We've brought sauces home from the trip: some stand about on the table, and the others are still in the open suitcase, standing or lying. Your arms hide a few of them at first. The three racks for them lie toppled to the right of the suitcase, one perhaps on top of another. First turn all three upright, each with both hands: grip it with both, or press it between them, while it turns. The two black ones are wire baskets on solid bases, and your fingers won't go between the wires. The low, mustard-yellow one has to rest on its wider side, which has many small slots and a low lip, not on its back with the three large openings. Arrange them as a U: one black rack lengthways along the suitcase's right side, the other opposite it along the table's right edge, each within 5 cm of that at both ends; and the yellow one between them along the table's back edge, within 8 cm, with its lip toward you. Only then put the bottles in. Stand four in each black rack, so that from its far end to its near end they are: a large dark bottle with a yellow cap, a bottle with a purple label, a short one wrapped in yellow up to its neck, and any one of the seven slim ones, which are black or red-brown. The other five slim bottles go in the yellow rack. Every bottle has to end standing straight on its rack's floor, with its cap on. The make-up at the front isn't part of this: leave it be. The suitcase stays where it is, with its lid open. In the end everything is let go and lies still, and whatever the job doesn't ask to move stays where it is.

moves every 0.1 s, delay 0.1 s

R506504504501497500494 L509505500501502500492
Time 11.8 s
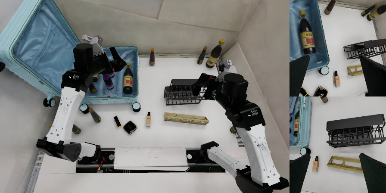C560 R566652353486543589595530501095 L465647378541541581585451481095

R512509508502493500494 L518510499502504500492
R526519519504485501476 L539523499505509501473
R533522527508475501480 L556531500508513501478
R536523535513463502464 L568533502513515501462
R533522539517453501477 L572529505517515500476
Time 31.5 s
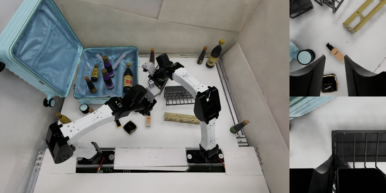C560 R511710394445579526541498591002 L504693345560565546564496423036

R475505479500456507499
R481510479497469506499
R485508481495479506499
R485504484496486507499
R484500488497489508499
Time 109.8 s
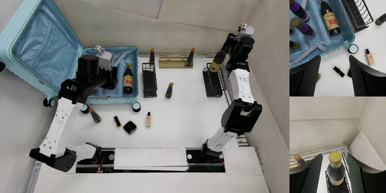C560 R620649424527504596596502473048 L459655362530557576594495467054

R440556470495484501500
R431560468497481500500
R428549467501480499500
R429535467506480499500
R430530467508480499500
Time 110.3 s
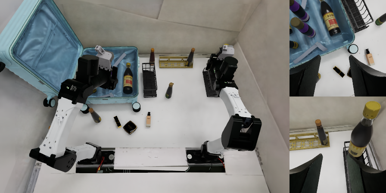C560 R596671409509514599600502490048 L459655362530557576594495467054

R430532466508480499505
R430536466506480499505
R430537466506480499505
R431537465506481500500
R433536465506482500500
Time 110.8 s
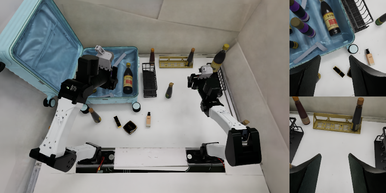C560 R568687393483511598599503517053 L459655362530557576594495467054

R435535465506483500500
R450524474507488500500
R464519482506492501500
R484511494505498500500
R495505500503500500500
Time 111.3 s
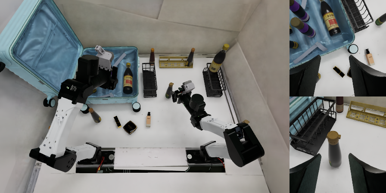C560 R545700379461508592592502539053 L459655362530557576594495467054

R501503503
R501505502
R502507502
R502508502
R502509501
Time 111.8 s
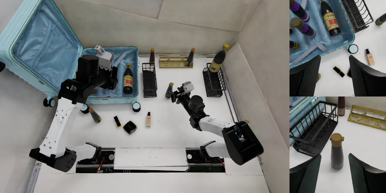C560 R544699379461504592592502539053 L459655362530557576594495467054

R502508500
R502505500
R501502500
hold
hold
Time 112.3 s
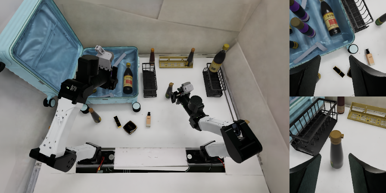C560 R544701379462506592592502538053 L459655362530557576594495467054

R497501509
R493501518
R489500528
R486491535503500501500
R486483534506500502500
R487483529506500502500
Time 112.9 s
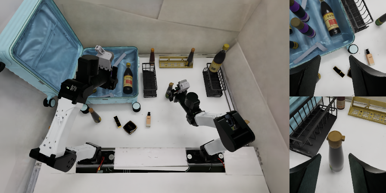C560 R541705386462510592592502538053 L459655363530557577594495467054

R491484519505500502500
R494485512504500502500
R497485508504500501500
R497486507504500501500
R497486507504500501500
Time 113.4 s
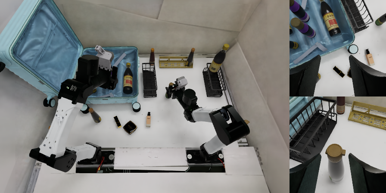C560 R539705390462509592592502538053 L459655363530557577594495467054

R497486507504500501500
R498488506503500501460
R499494503502500501460
R500498501500500500460
R499500499500500500477
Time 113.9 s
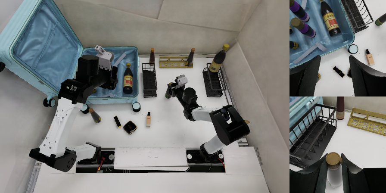C560 R539701392462505592593501538024 L459655363530557577594495467054

R499500499500500500477
R500500499500500500477
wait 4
R500486500
R500471500
R500460500
R500449500
R500457500503500502490
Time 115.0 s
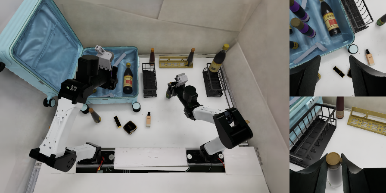C560 R539697392463508592593501538024 L459655363530557577594495467054

R500473500
R500488499
R500493500
R499489501
R499486501504499502490
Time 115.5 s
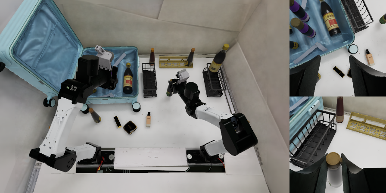C560 R539692392463509592593501537024 L459655363530557577594495467054

R498484502504499502490
R499485502504499502490
R497477512504500502490
R498472522503500501490
R498473547502502501490
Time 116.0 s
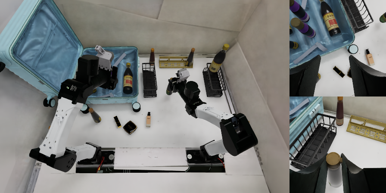C560 R538688393463506593593501537024 L459655363530557577594495467054

R499484567500504500490
R499508584496505498490
R498525588492505497490
R498527589492505497490
R498521589494505498490
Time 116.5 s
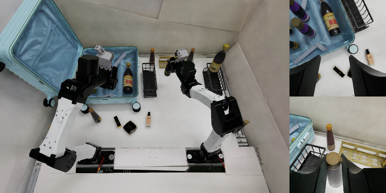C560 R537676422469499595595501531024 L459655363530557577594495467054

R499524576495504499490
R501533564495503499490
R502545542494502498490
R502551530493502498490
R502543515494501498490
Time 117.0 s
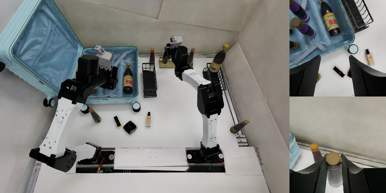C560 R536681449473499596596501527024 L459655363530557577594495467054

R501528508496501499490
R502514504
R503508503
R503508503
R503509503
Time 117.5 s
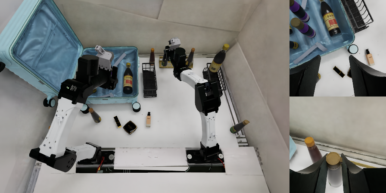C560 R536687452474503596596501526024 L459655363530557577594495467054

R503509503
R502508503
R502507502
R502503501
hold
R501497500
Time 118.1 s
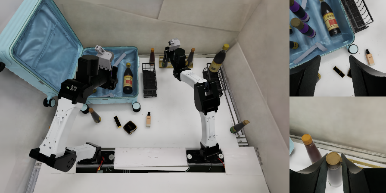C560 R536690452474505597597501526024 L459655363530557577594495467054

R500497500
R500497500
R500497500
R500498499
R500498499
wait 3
R498501509499500499490 L489507493500494501500
R495503518 L478514486501488501500
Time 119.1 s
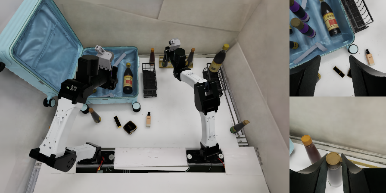C560 R536690452474504597597501526024 L459655363530557577594495467054

R493506528 L457526473502477501500
R493516531496500497490 L439534464503468501500
R495532523493500496490 L426537461505460501500
R497542514491500496490 L422538461506456501500
R499546505491499496490 L421540463506455501500
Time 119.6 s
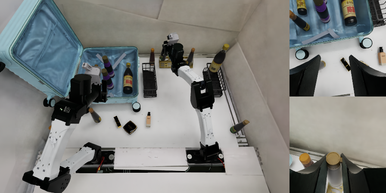C560 R534687462475499597597501525024 L442666349508555583600498492054

R500542502493499497490 L420542462505454501500
R500530501496499497490 L420543461505454501500
R500521499497499498490 L421542459505455502500
R499516499498499498490 L423543458504457502500
R499515499498499498490 L425542457504459502500
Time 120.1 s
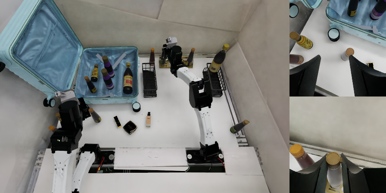C560 R534695464475504597597501525024 L413681331459547578588497548054

R499516498497499498490 L431540460504464502500
R499516498497499498490 L438540465504471502500
R499516498497499498518 L454531479503482502500
R499515498497499498518 L465522489503490503500
R499512499498499499517 L482508503503501503500
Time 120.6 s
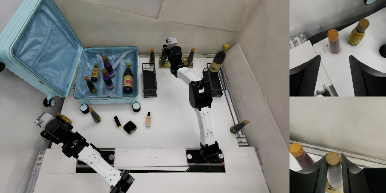C560 R534695463475503597597500525031 L386697311421545543546496589054

R499513499497500499500 L491503508503504503500
R501511491495500499500 L496503507501504501500
R504505484494500498500 L499506507500504500500
R507490473495500499500 L500508505499503499500
R509458466 L500509504499502498500
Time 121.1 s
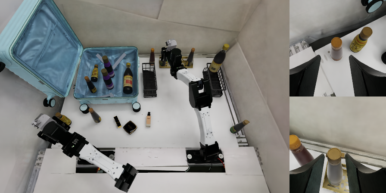C560 R535703461475508596597500525041 L383697312420539545547495588054

R508432468504500501500 L501508503
R506421474507500502500 L500505502
R504439483506500502500 L500503501
R502471489
R501493493
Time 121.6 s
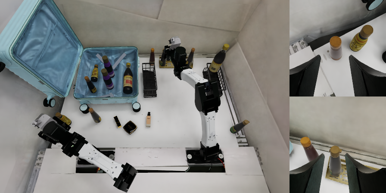C560 R537687453475504597597500525041 L382699312421541545547495588054

R501500495497500499500
R500497495
R500496495
R500495496
R500493496
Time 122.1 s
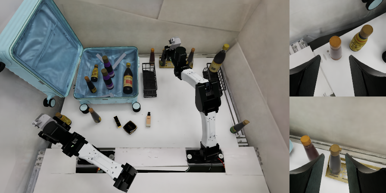C560 R537688452475507597597500525041 L382699312421541545548495588054

R500490497
R500488498
R500490499
R499495500
hold
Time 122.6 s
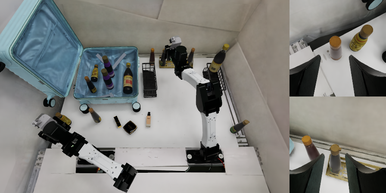C560 R537686451475507597597500525041 L382699312421541545548495588054

R499502501
R500502501
R500502501
R500502501
R499502501
R500502501
R500502501
hold
R499502501
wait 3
L493504505
L485509509
L478513514
R500502501 L474514516
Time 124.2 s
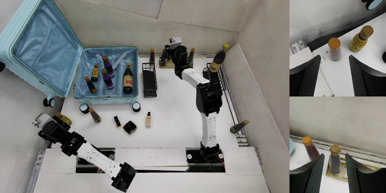C560 R537686451475507597597500525041 L381701314422543545548495588054

R500502501 L474506515502500503500
R500502500 L475500514503499505500
R500502500 L482493509504499506500
R500502500 L489491506503499505500
R500503500 L494491502503499505500
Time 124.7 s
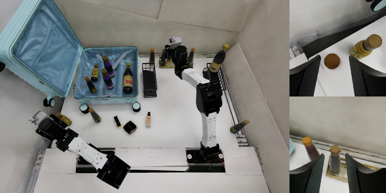C560 R537685451475506597597500525041 L374707318423545545549495587054

R500503500 L496493501502499503500
R500502500 L497494500502499503500
R500503500 L498496499
R500503500 L498496499501499501460
R500503500 L499499499501499500460
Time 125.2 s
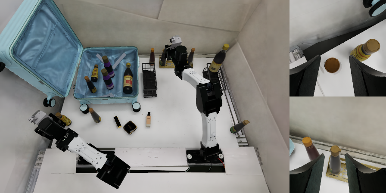C560 R537685451475506597597500525041 L373705319422542546549495587049

R500503500 L500500500500500500460
R500503500 L500499500500500500478
R500502500 L500499500500500500478
L500499500500500500478
hold
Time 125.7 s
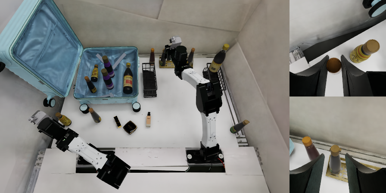C560 R537686451475506597597500525041 L373705319422542546549495587023

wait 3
L500485500
L500471500
L500459500
L498450501
L498461501
L500478500
L501492500
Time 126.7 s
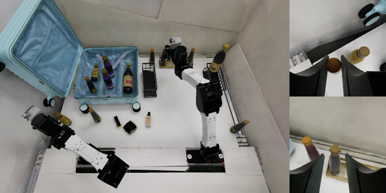C560 R537686451475506597597500525041 L372693319421541546549495587023

L500495500
L499492501
L498490501
L498489501502500503490
L498489501502500503490
